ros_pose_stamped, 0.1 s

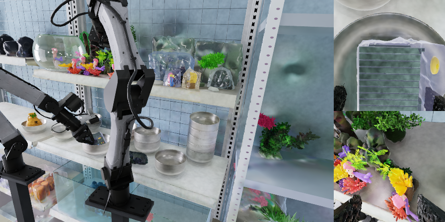R 196 -92 483, 80 33 -50, 27 -94 -19, 56. L 244 60 66, 46 -44 -77, -68 -74 1, 77. Camera -476 -515 507, 91 27 -31, 30 -95 5
right_pose: {position: {x: 0.1962, y: -0.0924, z: 0.4829}, orientation: {x: -0.862, y: -0.073, z: -0.478, w: 0.152}}
right_gripper: {position: 0.0563}
left_pose: {position: {x: 0.2442, y: 0.0605, z: 0.0663}, orientation: {x: 0.879, y: -0.340, z: 0.310, w: 0.128}}
left_gripper: {position: 0.0767}

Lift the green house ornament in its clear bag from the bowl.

right_pose: {position: {x: 0.1531, y: -0.0997, z: 0.4402}, orientation: {x: -0.881, y: 0.084, z: -0.382, w: 0.267}}
right_gripper: {position: 0.0574}
left_pose: {position: {x: 0.2449, y: 0.0564, z: 0.0644}, orientation: {x: 0.879, y: -0.339, z: 0.308, w: 0.134}}
left_gripper: {position: 0.0770}
